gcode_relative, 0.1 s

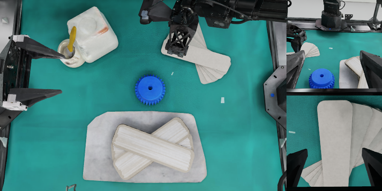R 166 -106 87, -1 -2 -100, 95 -30 0, 70. L -4 183 304, -1 -100 -6, -100 0 5, 70. Camera -153 3 811, 20 0 -98, 1 -100 0

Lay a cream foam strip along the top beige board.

T1 G91 G1 X-2.7 Y-7.6 Z-8.2 A0.0 B0.0 C0.0 S70.1
